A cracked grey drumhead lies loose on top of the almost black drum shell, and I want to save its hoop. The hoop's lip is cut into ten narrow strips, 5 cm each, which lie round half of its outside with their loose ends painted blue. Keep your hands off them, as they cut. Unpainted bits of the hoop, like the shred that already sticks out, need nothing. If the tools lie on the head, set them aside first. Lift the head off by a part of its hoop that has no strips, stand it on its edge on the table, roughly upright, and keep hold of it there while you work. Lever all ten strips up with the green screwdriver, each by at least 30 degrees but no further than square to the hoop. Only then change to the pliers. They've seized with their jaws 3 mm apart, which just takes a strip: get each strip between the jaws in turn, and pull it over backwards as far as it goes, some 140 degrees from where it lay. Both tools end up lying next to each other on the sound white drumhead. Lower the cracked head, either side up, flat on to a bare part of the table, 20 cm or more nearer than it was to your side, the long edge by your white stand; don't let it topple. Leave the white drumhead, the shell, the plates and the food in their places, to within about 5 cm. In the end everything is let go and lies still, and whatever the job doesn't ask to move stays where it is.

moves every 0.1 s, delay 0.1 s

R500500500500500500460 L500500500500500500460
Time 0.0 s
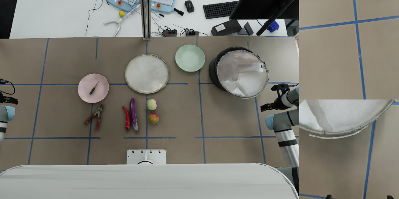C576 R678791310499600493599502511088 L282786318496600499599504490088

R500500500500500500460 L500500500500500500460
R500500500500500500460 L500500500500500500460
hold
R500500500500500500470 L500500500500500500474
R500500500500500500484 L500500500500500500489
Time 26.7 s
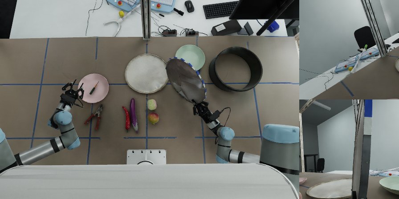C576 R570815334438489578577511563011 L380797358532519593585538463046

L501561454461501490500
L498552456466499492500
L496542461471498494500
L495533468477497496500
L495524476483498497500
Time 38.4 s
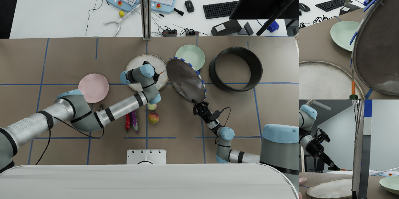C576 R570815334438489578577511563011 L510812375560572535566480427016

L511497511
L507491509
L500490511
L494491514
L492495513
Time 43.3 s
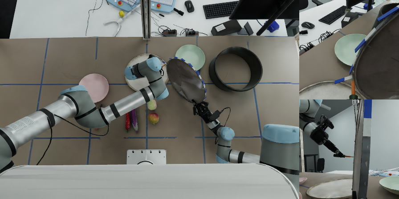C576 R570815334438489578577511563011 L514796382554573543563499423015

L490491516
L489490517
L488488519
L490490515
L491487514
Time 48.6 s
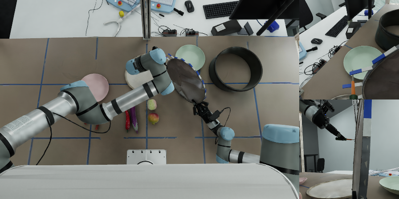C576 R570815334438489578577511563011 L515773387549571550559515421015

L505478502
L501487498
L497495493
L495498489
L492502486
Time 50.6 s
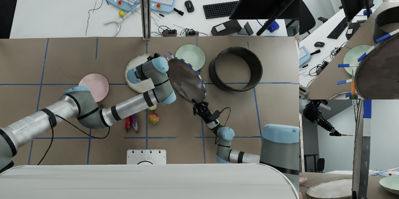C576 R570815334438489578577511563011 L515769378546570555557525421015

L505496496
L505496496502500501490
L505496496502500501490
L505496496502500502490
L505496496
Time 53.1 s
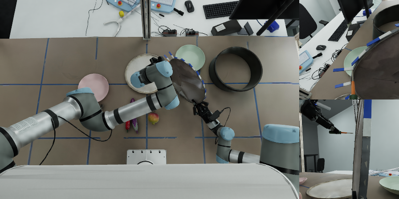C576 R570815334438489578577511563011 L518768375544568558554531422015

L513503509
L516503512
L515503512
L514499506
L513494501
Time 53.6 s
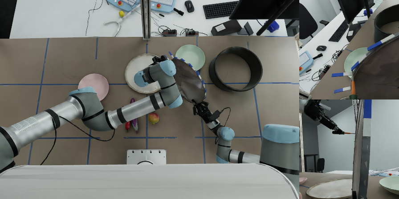C576 R570815334438489578577511563011 L521769378543568559555532423015

L508489502
L504485504
L501486505
L499483507
L497480509
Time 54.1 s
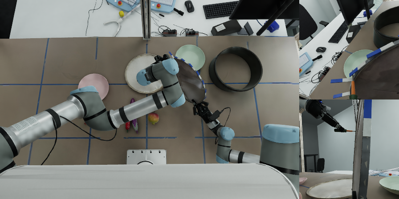C576 R570815334438489578577511563011 L524766378543568559555532423015

L497478509
L498482508
L500481506
L502480504
L503478502
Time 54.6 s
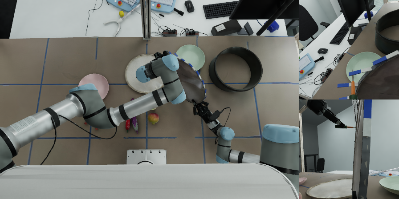C576 R570815334438489578577511563011 L524761380543568559555532423015

L505477500
L507477497
L506481497
L500490495
L495499494
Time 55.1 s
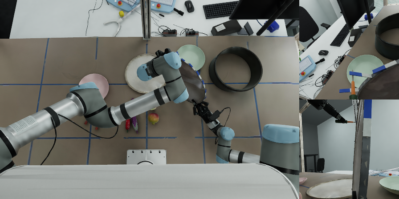C576 R570815334438489578577511563011 L525755380543568559555532423015

L491503490
L489507487
L488508485
L489507485
L490506486
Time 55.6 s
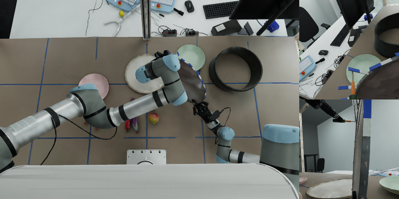C576 R570815334438489578577511563011 L524755377543568559555532423015

L494505487501500501490
L498505488503500502490
L501504489504501503490
L503504490505501504490
L503503491505501504490
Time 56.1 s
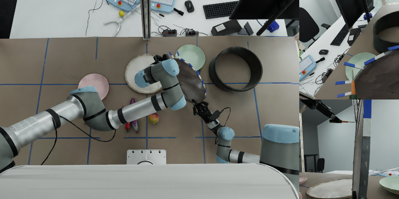C576 R570815334438489578577511563011 L523756373543567560554535423015

L503503492504501504490
L503502494503501503490
L503502494503501503490
L503501495503501502490
L504500495503501502490
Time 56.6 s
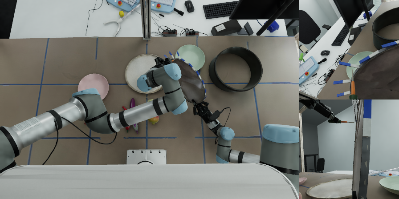C576 R570815334438489578577511563011 L524757371541567563552540424015

L503500495503501502490
L503500495503500502490
L503500495502500502490
L503499496502500502490
L503499496
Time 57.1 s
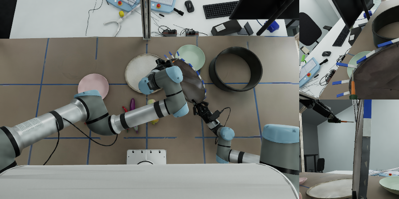C576 R570815334438489578577511563011 L525757370540566564551543425015

L503500496502501502490
L502500496
L502501496502501502490
L502500496
L502500496502500501490
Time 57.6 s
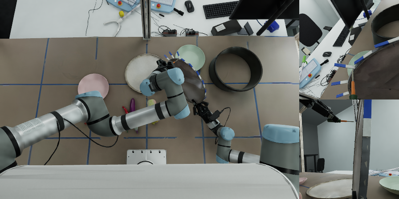C576 R570815334438489578577511563011 L525757369539565565549545426015

L503500497502500501490
L503499497
L502499498
L501499498
hold
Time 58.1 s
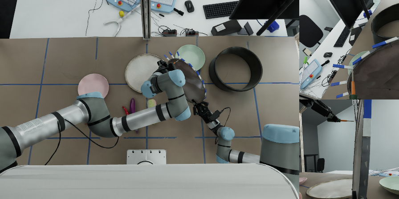C576 R570815334438489578577511563011 L526757368538564566549547426015

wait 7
L503502502501501500490
L505502504
L510503508
L513504511
L516504514
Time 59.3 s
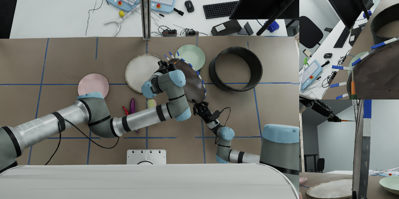C576 R570815334438489578577511563011 L527757368539564567548548426015

L515503513
L514500507
L514497500
L510491500
L507486501
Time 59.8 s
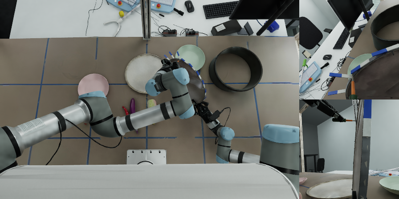C576 R570815334438489578577511563011 L532758371539564567548548426015

L504486501
L503482503
L502479504
L503477504
L502482503
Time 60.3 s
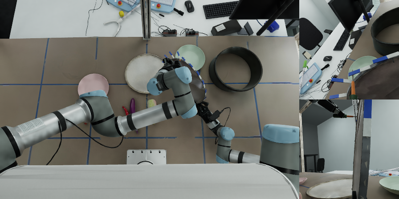C576 R570815334438489578577511563011 L533754370539564567548548426015

L504482501
L506482499
L508481497
L510481494
L511482491
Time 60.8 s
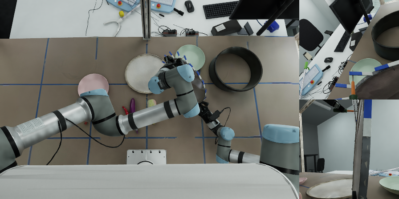C576 R570815334438489578577511563011 L535748370539564567548548426015

L510486492
L503494491
L496500493
L494503495
L491506493
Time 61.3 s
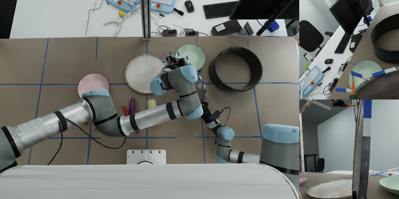C576 R570815334438489578577511563011 L537744368539564567548548426015

L489508492
L489508491
L489508490
L490508490
L491508491
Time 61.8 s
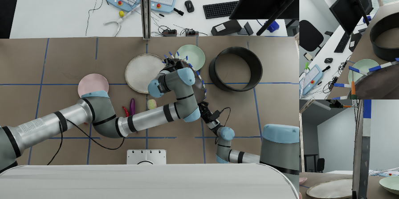C576 R570815334438489578577511563011 L535746366539564567548548426015

L493506493
L495506494493498495490
L498505495487497490490
L499505496480495485490
L499504498477494482490
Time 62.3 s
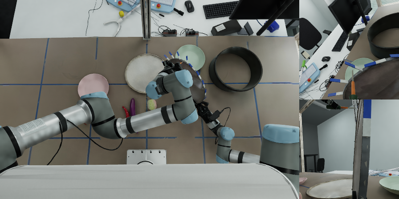C576 R570815334438489578577511563011 L533747363540565565549545425015

L500504498475494480490
L500503497474494479490
L500503497473494479490
L500503497473494479490
L500503497473493479490
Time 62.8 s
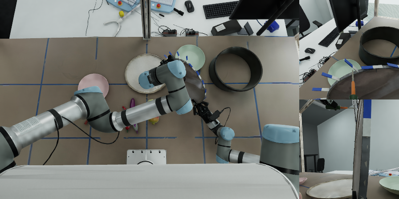C576 R570815334438489578577511563011 L534748361552570549560511421015

L500503497473493479490
L500504497473493479490
L500504498473493479490
L500504498473494479490
L500503498475494480490
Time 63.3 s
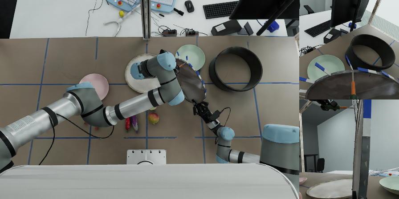C576 R570815334438489578577511563011 L535749360565569533564475428015

L499503499479495484490
L499503499481496485490
L499503499481496486490
L499503499482496486490
L499503499482496486490
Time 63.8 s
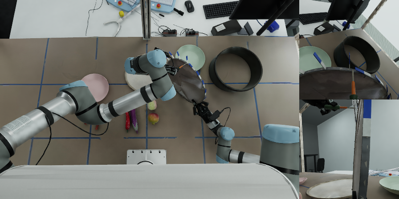C576 R570815334438489578577511563011 L535750359575562522560448440015

L499503499482496486490
L499503499482496486490
L499503499483496486490
L499503499483496486490
L499503499483496487490
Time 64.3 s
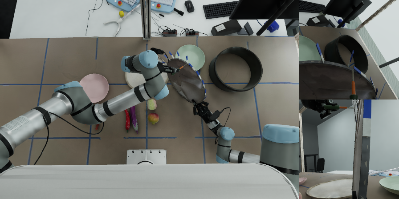C576 R570815334438489578577511563011 L536750358583553514553429453015

L499502499486496490490
L498502500490497493490
L498501501494498496490
L498501501497499498490
L498501502
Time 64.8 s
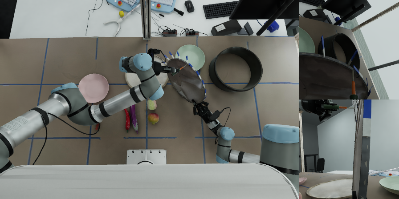C576 R570815334438489578577511563011 L536751357588547511547419465015

L498501502
L498501502
L498501502
hold
hold
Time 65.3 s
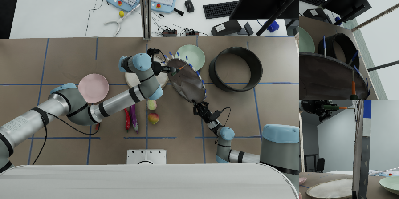C576 R570815334438489578577511563011 L536751358588546510547418466015

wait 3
L503501501
L506502502500499501490
L511502505
L516501508
L519502510
L519502509
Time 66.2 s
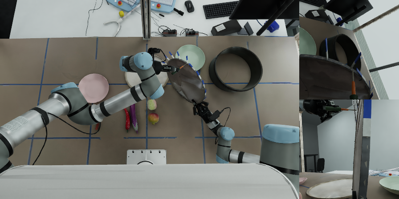C576 R570815334438489578577511563011 L537752360588547511548419466015

L518501502
L517500495
L515494493
L513487493
L510485495
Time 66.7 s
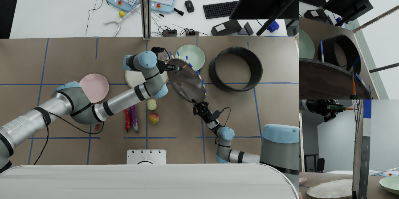C576 R570815334438489578577511563011 L541752361588547512548419466015

L510482495
L510480495
L511478494
L509481496
L510482494
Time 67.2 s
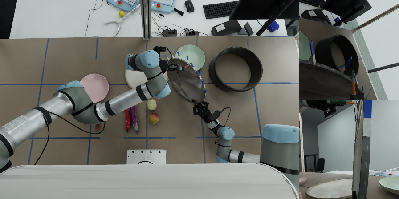C576 R570815334438489578577511563011 L543749360587547511548419466015

L512482491
L513482489
L516484486
L518486483
L516489483
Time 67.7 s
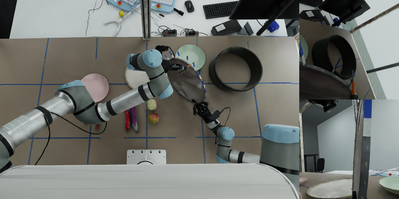C576 R570815334438489578577511563011 L546744358587547512548419466015

L507494486
L498499489
L496500492
L492504492
L490507491
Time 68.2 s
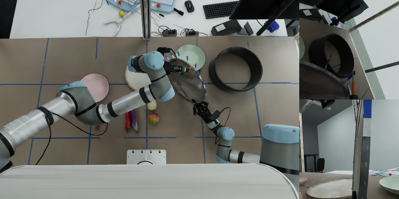C576 R570815334438489578577511563011 L548742354588547512548419466015

L489507490
L489507489
L489507489
L492505491
L496506491502500501490
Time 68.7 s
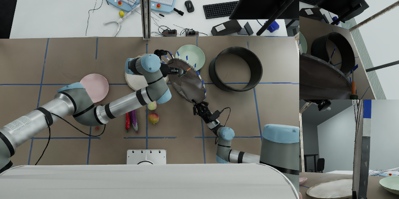C576 R570815334438489578577511563011 L544744352588547512548419466015

L500507492503500502490
L502507491504501503490
L503507491505501503490
L504507491505501503490
L505505492504501503490
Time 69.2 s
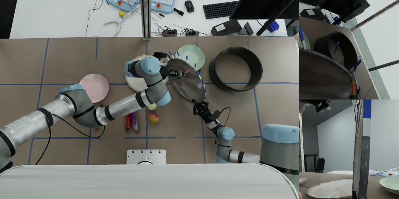C576 R570815334438489578577511563011 L543746350587548513549421464015

L505503493504501503490
L505502493503501502490
L505503494503501502490
L505503494503501502490
L505502494503501502490
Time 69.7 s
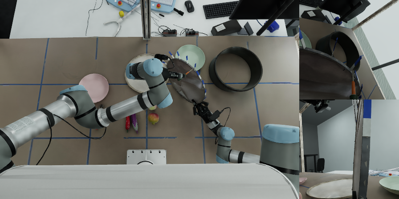C576 R570815334438489578577511563011 L544748349585551514552424460015

L505502494502501502490
L504502494
L504502495502501501490
L504501495
L504501495502501501490
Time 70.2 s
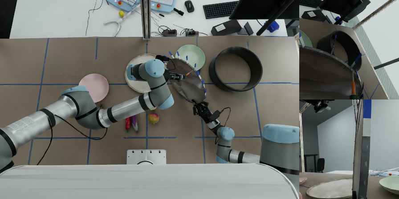C576 R570815334438489578577511563011 L544749348584552515553427458015

L504501495
L504501495502501502490
L504501495
L504501495502501502490
L504501495
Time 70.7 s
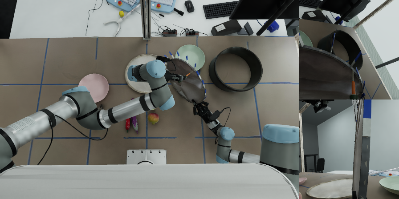C576 R570815334438489578577511563011 L545750347583553515554428456015

L504501496
L504500496
L504500497
L503499497
L503499497
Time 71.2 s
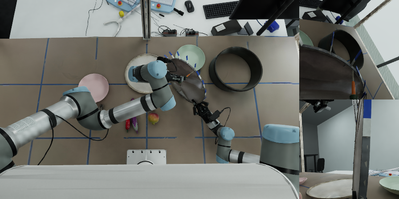C576 R570815334438489578577511563011 L545750346583554516555430455015

L503499498
L502499498
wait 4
L502500502501500500490
L505501504
L509502508
L513504511
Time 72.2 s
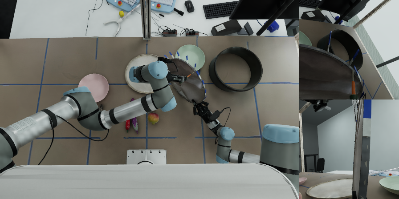C576 R570815334438489578577511563011 L546750346583554516554430454015

L515504513
L515504513
L514505506
L513505499
L511499495
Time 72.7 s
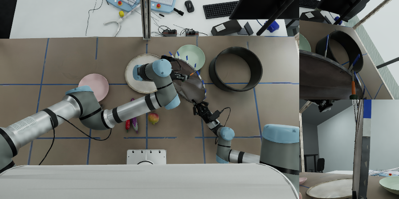C576 R570815334438489578577511563011 L550751349583554516554430454015

L511493492
L509490494
L509487493
L510486492
L511484491
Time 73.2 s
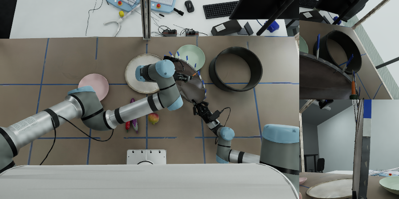C576 R570815334438489578577511563011 L553750347583554516554430454015

L509488493
L510489491
L511491489
L513493486
L514495484
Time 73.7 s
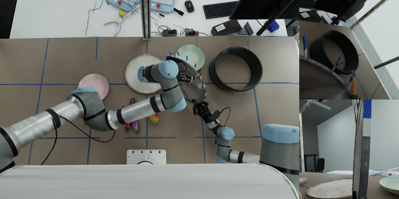C576 R570815334438489578577511563011 L557746344583554516554430454015

L515497482
L512499486
L502501490
L493503495
L491503497
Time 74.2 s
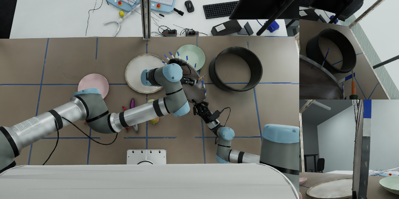C576 R570815334438489578577511563011 L560745340583554516554430454015

L487506497
L485508496
L484508494
L484509494
L485509493
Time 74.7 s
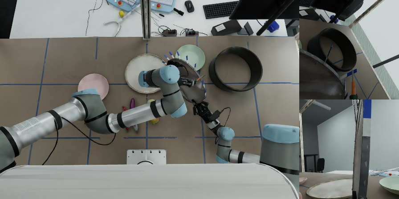C576 R570815334438489578577511563011 L558745339583554516554430454015

L488510494502500501490
L492511494503500502490
L495512495504500503490
L497512496505501504490
L498512496505501504490
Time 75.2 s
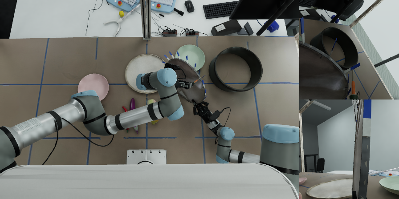C576 R570815334438489578577511563011 L555747337583554517555431453015

L499511497504501504490
L499510497504501504490
L500508498503501503490
L500507498503501503490
L500506498503500502490
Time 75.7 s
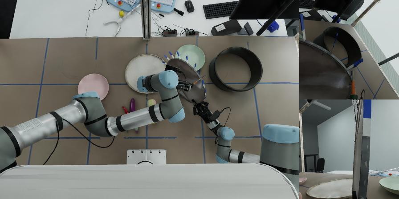C576 R570815334438489578577511563011 L554750335581556518557435449015

L500506498503500502490
L500505498503500502490
L500505498502500502490
L500505498502501502490
L500505498
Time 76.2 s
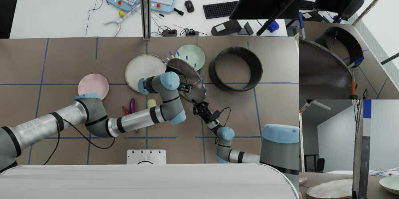C576 R570815334438489578577511563011 L554752335579557520558438447015

L500505499502501502490
L500505499502501502490
L500504499502500502490
L500504499502500502490
L500504498502500502490
